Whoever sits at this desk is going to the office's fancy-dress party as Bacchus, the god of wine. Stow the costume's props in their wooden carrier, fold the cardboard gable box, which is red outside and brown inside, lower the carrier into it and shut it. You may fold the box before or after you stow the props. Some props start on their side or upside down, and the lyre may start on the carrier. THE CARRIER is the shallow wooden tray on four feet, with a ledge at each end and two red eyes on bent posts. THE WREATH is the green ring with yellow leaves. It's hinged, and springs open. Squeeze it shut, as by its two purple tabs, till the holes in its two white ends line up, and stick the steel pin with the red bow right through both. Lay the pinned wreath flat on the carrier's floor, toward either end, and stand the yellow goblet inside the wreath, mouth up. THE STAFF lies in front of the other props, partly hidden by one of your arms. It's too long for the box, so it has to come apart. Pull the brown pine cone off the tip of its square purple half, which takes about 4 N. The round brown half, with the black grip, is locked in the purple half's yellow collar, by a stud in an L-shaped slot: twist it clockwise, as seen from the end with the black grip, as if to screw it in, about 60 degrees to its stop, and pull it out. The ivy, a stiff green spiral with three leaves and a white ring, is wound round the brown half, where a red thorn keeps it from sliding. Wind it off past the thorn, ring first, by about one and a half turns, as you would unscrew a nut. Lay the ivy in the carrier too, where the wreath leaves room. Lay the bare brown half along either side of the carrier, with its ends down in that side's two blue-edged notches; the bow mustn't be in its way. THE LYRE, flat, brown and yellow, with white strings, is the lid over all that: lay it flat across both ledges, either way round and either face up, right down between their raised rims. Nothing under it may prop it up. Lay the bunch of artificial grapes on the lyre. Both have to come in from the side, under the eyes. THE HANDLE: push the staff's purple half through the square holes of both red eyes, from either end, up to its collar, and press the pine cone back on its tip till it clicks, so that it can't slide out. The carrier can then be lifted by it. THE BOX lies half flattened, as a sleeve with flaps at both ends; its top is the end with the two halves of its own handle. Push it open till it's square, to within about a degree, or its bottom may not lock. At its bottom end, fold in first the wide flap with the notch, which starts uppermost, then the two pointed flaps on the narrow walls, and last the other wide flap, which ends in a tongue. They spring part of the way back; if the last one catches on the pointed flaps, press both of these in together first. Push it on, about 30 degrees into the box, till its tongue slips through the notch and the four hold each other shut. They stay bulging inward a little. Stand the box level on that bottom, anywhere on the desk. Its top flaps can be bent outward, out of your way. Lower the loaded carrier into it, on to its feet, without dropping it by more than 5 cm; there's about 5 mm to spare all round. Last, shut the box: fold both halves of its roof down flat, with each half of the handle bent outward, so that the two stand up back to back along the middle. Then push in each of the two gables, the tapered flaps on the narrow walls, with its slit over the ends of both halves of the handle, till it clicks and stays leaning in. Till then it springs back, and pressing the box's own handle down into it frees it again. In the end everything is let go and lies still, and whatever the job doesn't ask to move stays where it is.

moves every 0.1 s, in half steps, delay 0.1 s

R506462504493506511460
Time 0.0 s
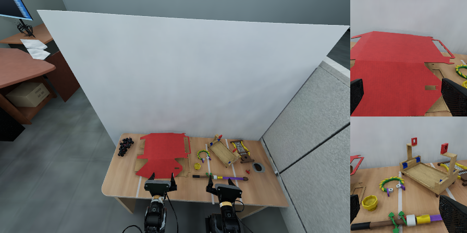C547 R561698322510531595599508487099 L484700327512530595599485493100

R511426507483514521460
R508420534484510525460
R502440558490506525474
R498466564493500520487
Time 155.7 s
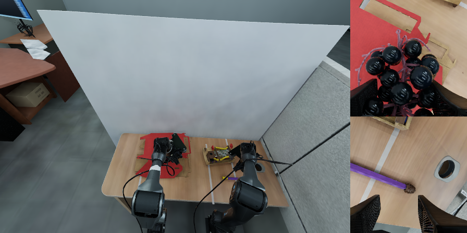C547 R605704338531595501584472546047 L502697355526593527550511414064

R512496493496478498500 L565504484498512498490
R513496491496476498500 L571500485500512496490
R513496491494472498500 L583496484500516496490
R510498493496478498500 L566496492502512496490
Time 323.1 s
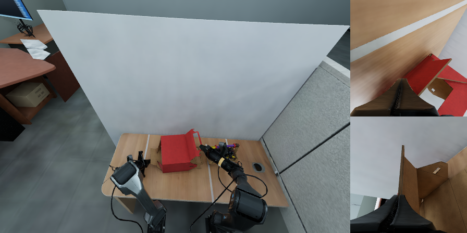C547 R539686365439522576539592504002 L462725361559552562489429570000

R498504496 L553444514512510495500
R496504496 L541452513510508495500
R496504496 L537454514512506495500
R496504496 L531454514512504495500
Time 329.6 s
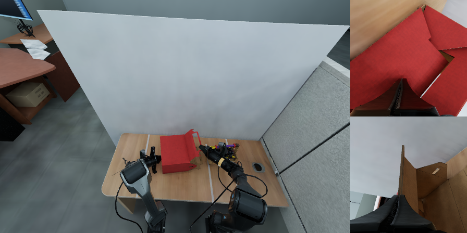C547 R538686364438522575540591506002 L482717363570544556492427568000

R506498506 L454478499504490506500
R506498506 L464480502504492504500
R506498504 L468480504504492504500
R506496506 L466478506506492504500
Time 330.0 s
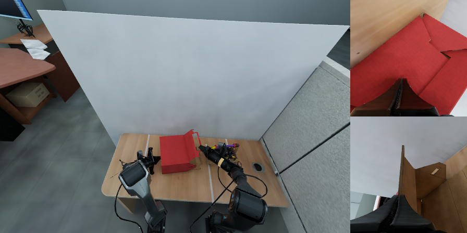C547 R538687364438523575540591505002 L478717361568546556492428569000

R506496506 L464476506506490504500
R506496504 L464476506506492504500
R506496504 L464476508506492504500
R504496504 L464476508506492504500
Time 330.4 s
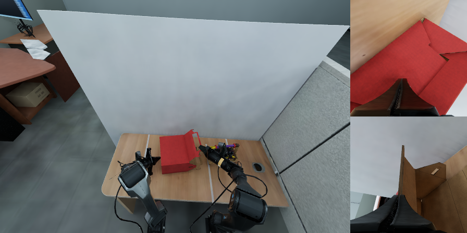C547 R538687364438523575540592505002 L475717360567547557492428569000

R502496504 L469474510508492503500
R502496504 L473472512508494501500
R502496504 L477474514508494501500
R502496502 L481474513508494501500
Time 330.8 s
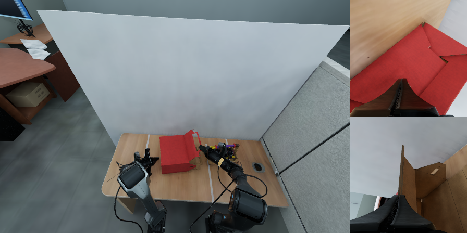C547 R538687364439523575539592504002 L474717360566548558492428569000

R502496502 L481474513508494501500
R502496502 L481474513508494501500
R502496502 L485478513506496500500
L491484511
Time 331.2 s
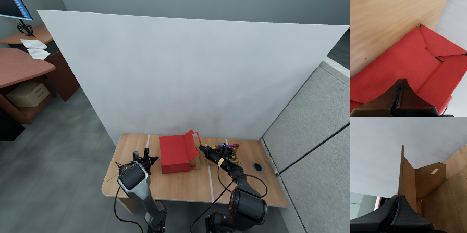C547 R538687364439523575539592504002 L472715361565547560491427567000

L494492506
L498496502
hold
hold
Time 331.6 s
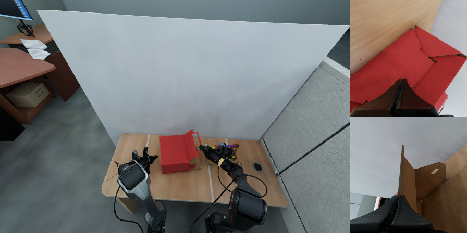C547 R538687364439523576539592504002 L471714362564546561490426567000

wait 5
L504480496505504516540
L508458493512510529540
L507446489515514539540
L511448487513516545540
